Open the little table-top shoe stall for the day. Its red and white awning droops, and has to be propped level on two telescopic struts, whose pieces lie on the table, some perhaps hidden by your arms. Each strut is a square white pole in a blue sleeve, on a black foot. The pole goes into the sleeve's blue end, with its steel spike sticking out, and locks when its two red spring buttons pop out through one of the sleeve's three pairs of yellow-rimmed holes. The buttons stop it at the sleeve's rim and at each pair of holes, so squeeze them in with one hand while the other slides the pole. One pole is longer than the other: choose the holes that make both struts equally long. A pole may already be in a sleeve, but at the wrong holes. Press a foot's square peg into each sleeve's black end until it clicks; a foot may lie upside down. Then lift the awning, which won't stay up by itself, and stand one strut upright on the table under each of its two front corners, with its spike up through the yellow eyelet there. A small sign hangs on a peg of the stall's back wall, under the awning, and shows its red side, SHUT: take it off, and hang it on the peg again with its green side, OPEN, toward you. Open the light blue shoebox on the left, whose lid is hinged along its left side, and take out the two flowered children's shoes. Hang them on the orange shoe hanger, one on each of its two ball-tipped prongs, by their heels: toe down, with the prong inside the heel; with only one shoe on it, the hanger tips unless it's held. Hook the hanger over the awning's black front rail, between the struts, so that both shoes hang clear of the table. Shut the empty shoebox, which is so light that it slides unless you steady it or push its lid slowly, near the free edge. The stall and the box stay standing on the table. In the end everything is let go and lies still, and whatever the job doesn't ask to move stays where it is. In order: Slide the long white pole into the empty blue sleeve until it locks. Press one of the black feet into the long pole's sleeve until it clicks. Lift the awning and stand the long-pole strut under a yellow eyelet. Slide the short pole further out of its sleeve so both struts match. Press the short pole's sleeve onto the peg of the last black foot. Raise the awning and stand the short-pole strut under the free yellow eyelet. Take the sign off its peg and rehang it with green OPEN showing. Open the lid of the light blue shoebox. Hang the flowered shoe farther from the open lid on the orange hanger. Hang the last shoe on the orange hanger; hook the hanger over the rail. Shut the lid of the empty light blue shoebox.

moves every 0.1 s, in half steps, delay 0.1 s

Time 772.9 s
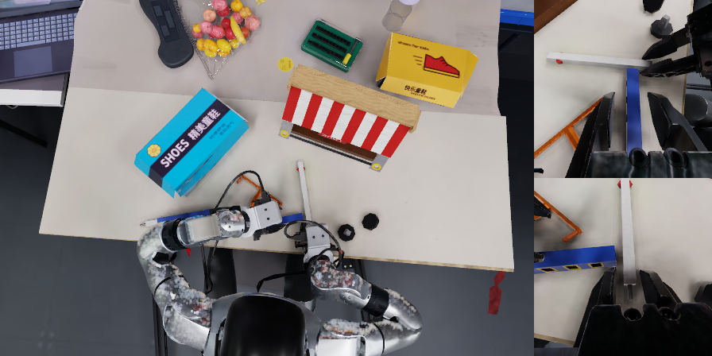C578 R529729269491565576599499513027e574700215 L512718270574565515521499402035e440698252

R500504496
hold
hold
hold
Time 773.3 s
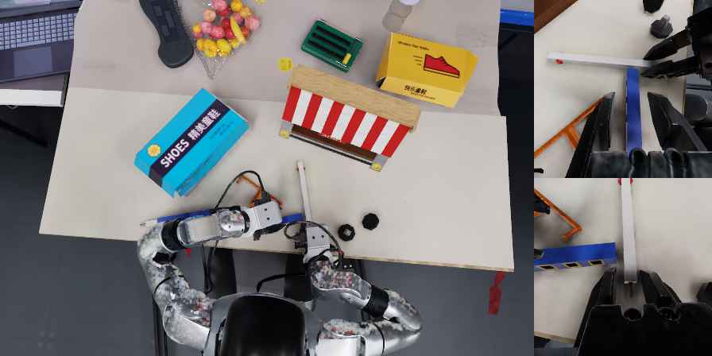C578 R529730268491566575599499513027e574701215 L512718270574565515521499402035e440698252

hold
R500500500499500502474
R500500500499500502474
R500500500499500502486
R500500500500500500489
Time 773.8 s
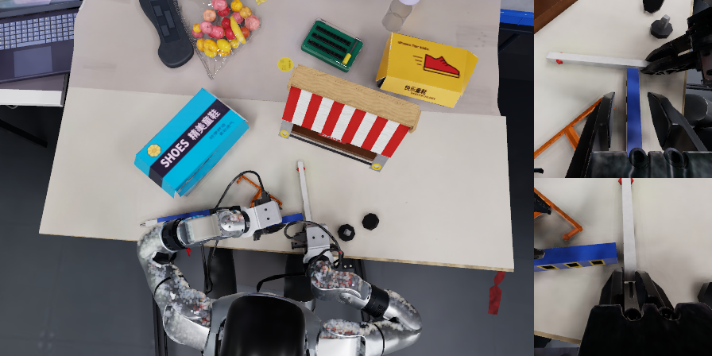C578 R528730268490565575599500513013e574700216 L512718270574565515521499402035e440698252

R500500500500500500489
R500500500500500500489
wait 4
R501478507
R500456512
R518448508500488500490 L502502501
R540458498497478501490
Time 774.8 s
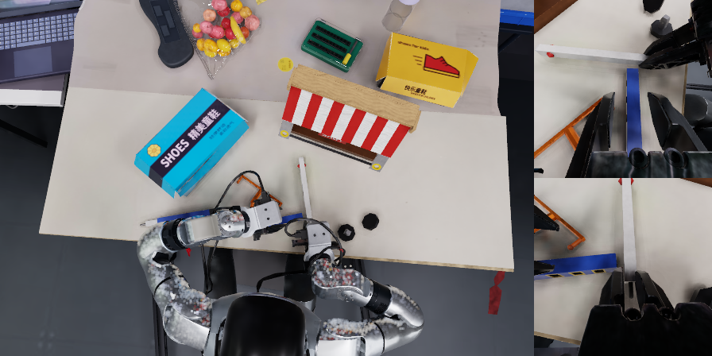C578 R529724270488565575599500515013e577693215 L512718270574565515521499402035e440698252

R563466494498466499490 L506504501
R560462495502460505490 L509506500
R543464506507470504490 L508504502e502492505
R540452518516466504490 L510508503e504492509
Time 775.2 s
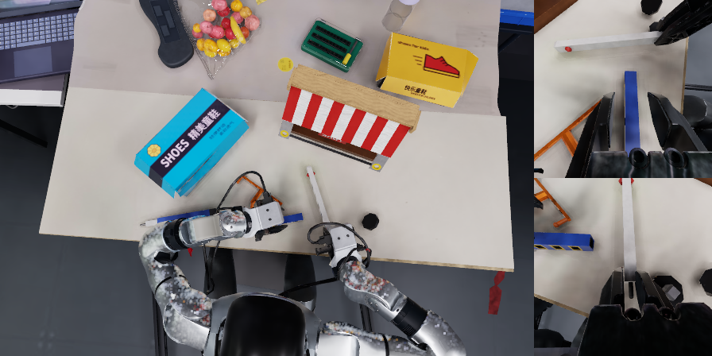C578 R541723265479572566595501530013e582672207 L513718270575565515521499402035e441698253

R545448518517462507490 L516508500
R553464512512472500490 L517508498
R545468505512472511490 L519508499
R563484490503466504490e500500479 L522512501
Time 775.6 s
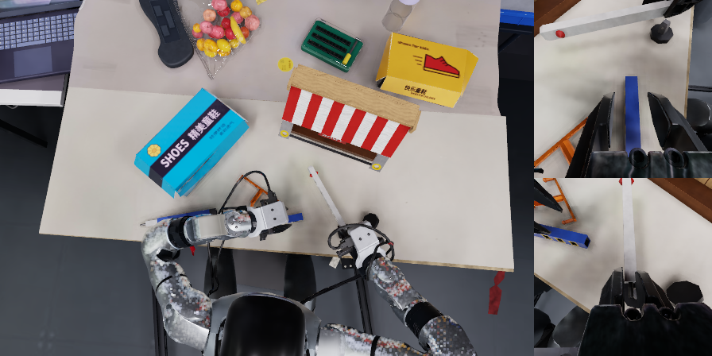C578 R547716266460566563586503551013e575649209 L516718270575565516521499402035e444698254

R580490481502458497490e507510479 L527516501
R577500470499458497490 L526518503
R572512458496458495490 L525520505
R565506461500456496490 L525520505
